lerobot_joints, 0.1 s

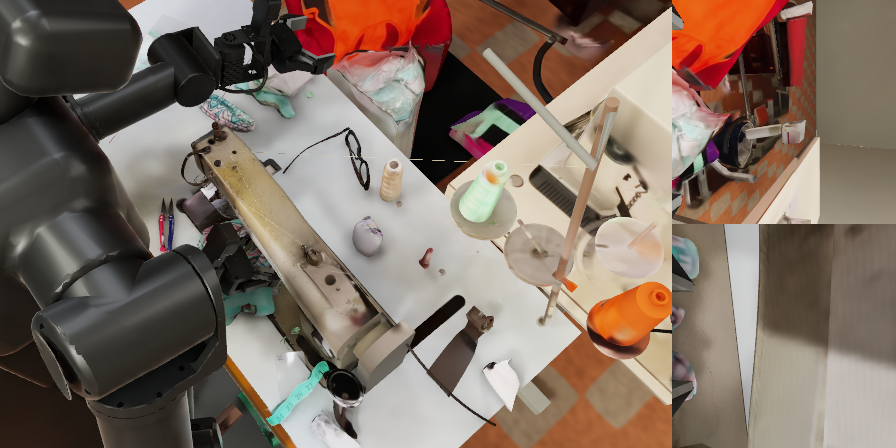R joints 19 -17 58 -89 -18 -15 -62, 236 -45 37, 87 -13 -47, -15 -99 0, 66. L joints 0 9 -4 -89 9 12 -5, 569 225 150, 95 -16 -26, -16 -99 3, 107. Camera 48 -454 1085, 27 33 -90, 78 -63 0
{"right_j1.pos": 18.9, "right_j2.pos": -16.5, "right_j3.pos": 58.2, "right_j4.pos": -89.3, "right_j5.pos": -17.7, "right_j6.pos": -14.6, "right_j7.pos": -62.4, "right_grip.pos": 62, "left_j1.pos": -0.3, "left_j2.pos": 9.4, "left_j3.pos": -4.4, "left_j4.pos": -88.7, "left_j5.pos": 9.1, "left_j6.pos": 12.0, "left_j7.pos": -4.8, "left_grip.pos": 100}

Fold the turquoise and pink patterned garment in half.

{"right_j1.pos": 18.4, "right_j2.pos": -16.1, "right_j3.pos": 58.1, "right_j4.pos": -88.5, "right_j5.pos": -18.5, "right_j6.pos": -14.4, "right_j7.pos": -62.0, "right_grip.pos": 62, "left_j1.pos": -0.3, "left_j2.pos": 9.4, "left_j3.pos": -4.4, "left_j4.pos": -88.7, "left_j5.pos": 9.1, "left_j6.pos": 12.0, "left_j7.pos": -4.8, "left_grip.pos": 100}
